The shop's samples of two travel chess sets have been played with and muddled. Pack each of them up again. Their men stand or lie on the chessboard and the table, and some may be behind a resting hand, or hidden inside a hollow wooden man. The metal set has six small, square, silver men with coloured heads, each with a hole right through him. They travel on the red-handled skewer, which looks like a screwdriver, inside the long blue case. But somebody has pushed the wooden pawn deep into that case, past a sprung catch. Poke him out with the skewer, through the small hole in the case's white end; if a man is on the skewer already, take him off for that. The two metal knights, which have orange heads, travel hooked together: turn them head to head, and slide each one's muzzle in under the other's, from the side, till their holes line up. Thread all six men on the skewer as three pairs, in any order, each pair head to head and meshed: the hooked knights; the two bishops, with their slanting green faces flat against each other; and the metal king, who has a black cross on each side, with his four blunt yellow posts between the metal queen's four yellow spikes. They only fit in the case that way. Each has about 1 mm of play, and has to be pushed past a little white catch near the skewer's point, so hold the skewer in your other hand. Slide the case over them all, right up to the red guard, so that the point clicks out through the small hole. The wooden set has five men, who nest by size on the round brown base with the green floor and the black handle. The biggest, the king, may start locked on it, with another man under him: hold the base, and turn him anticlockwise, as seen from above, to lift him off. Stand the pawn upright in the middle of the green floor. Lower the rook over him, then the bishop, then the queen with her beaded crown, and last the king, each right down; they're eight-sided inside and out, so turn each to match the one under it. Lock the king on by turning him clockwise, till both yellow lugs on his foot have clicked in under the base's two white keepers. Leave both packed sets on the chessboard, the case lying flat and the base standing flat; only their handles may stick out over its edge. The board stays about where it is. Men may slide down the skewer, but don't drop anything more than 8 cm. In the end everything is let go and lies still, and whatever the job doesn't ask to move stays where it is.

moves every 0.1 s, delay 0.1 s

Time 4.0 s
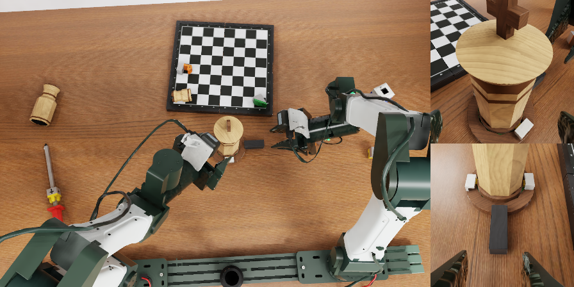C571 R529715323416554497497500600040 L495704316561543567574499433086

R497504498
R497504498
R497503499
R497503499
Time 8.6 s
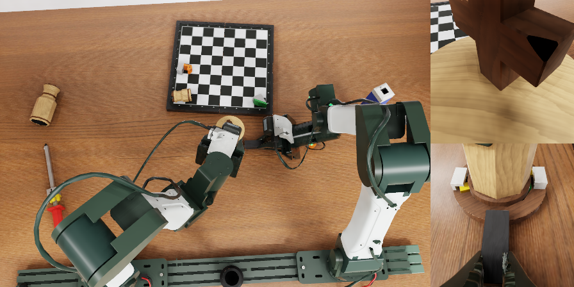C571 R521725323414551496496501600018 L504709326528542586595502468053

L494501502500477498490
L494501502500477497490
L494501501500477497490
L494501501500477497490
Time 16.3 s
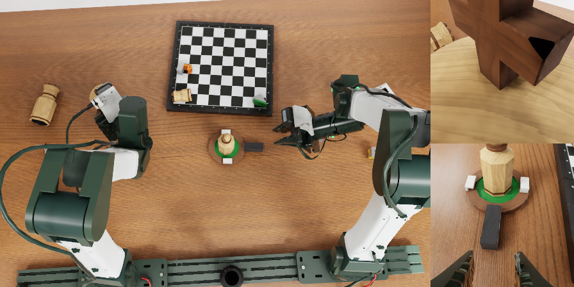C571 R530713324414552496496500600032 L426711347445543571579500561061

L501500501500500500532
L503495506
L503495506
L503494506503501499500
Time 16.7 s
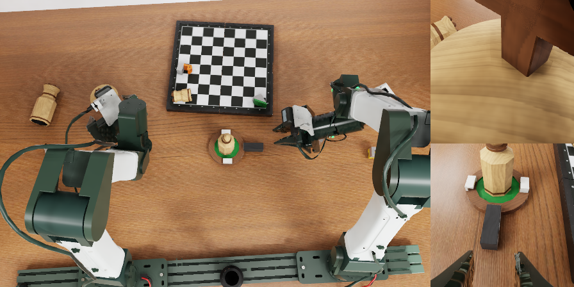C571 R530713324414552496496500600032 L425712345444545570579502562093

L503495506
R503496500497508498524 L507486504505501499500
R506492500494515497524 L511477501506501498500
R508490496489521496512 L517473489506500498500
R509495492484523497500 L524471479506500498500
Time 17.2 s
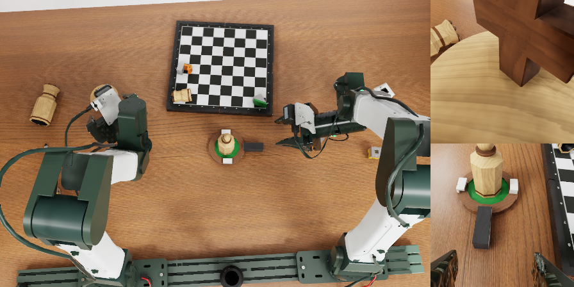C571 R531709326416553507506496600055 L427708345445543572579501561093

R507502491483519498500 L520482478504499498500
R506505492484517498500 L515488471502498497460
R506506493485517498500 L514490465500498497460
R507504492486518497500 L517485460501499496480
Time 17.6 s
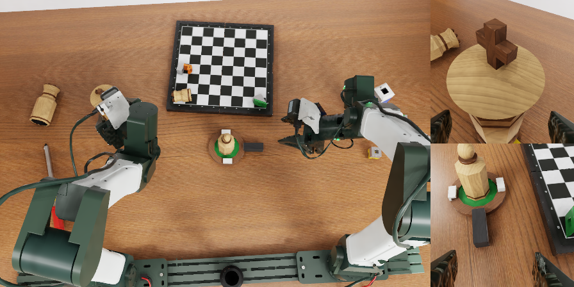C571 R533706326419556516523505597055 L434702337446543572580501560054

R505505493488513498500 L511487473503498497500
R505507493488513498500 L494492475501498495500
R505508493489514498500 L479499471496499494500
R506507493489516497500 L473499466493501493500
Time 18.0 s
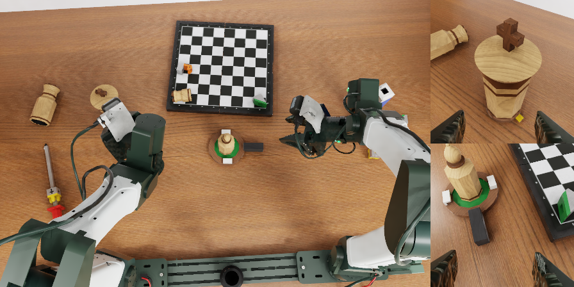C571 R535705325423559523536511593055 L433697328446545571580499560052

R504507493490513498500 L481500477495502493500
R504508493489513498500 L484506478492505494500
R505509493489514498500 L481512474488507494500
R506508494489516497500 L476513469487508494500
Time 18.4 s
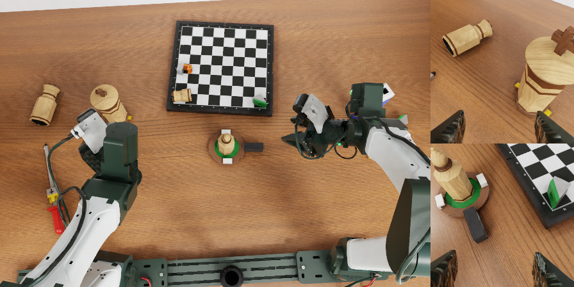C571 R537704325428562530549515586055 L424695319448553566578499563052

R504509494491513498500 L487510480491508495500
R504510494490513498500 L489512481489510495500
R504511493489514498500 L484515478486511495500
R505509493489516497500 L477511475486511494500
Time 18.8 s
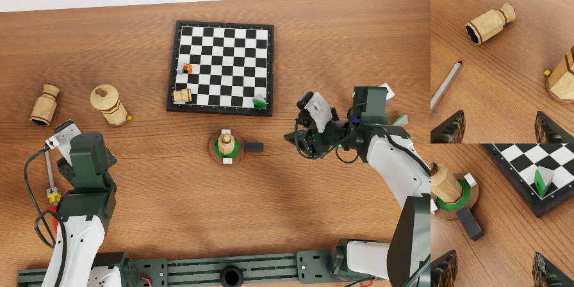C571 R539703325433566536560519578055 L414697310451563560579502562052

R505509494489516497500 L483511475487513493500
R506510494489517497500 L490512476488515492500
R506511494489517497500 L492509478490516492500
R505512494491514497500 L496504487494515494500
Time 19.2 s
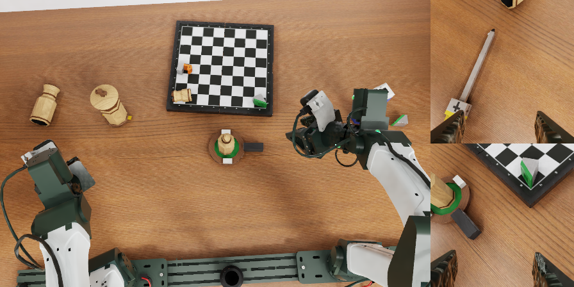C571 R541702325441570541572522566055 L406703297459577548581507558052

R505512495491513497500 L501503486497515494500
R506512494490514497500 L503505479497515492500
R506511494490515497500 L502507472497514491500
R505511494491513497500 L503503481499514493500
